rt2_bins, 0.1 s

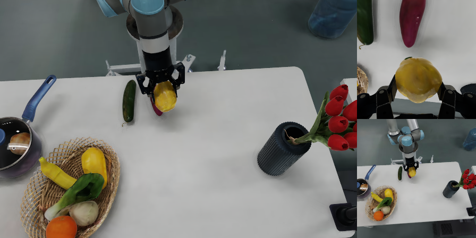R 388 236 122, 28 25 -93, -68 74 -1, 66. Camera 796 459 858, -43 -19 -88, -41 91 1

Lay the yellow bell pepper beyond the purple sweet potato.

0 118 133 117 130 127 126 178
